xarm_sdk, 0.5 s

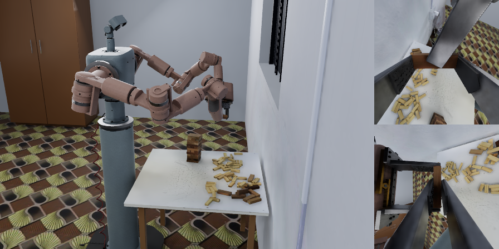R 546 -56 368, 17 70 -69, 8 -71 -70, 12. L 546 -40 363, 8 -71 -71, -94 -29 19, 66. Camera 562 -1776 946, -10 93 -34, 99 10 0
right.set_servo_cartesian([546.2, -56.1, 368.2, -134.5, -10.2, -3.8])
right.set_gripper_position(121)
left.set_servo_cartesian([545.5, -39.8, 363.0, 164.9, -43.1, -62.3])
left.set_gripper_position(686)

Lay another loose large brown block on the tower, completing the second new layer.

right.set_servo_cartesian([545.9, -56.2, 368.0, -134.6, -10.1, -3.7])
right.set_gripper_position(574)
left.set_servo_cartesian([546.0, -39.6, 362.9, 165.1, -43.1, -62.3])
left.set_gripper_position(609)
